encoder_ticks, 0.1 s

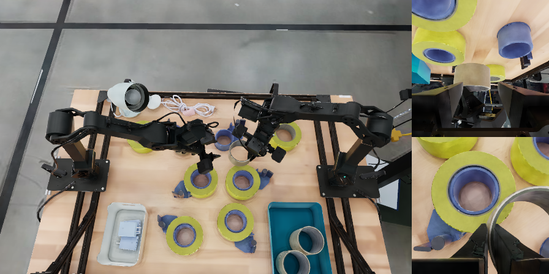R joints -20 98 69 -55 -29 -76, 40 -128 125, -41 27 -87, 55 84 0, 5. L joints 7 98 61 -4 -4 -5, 62 -5 143, 15 -72 -67, 98 22 -1, 51. Camera -305 20 1040, 42 1 -91, 2 -100 0
1824,3160,2833,1424,1723,1183,5,2133,3168,2741,1998,2005,1986,51

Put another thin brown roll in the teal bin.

1835,3154,2858,1392,1724,1172,0,2137,3118,2688,1984,1983,1964,48
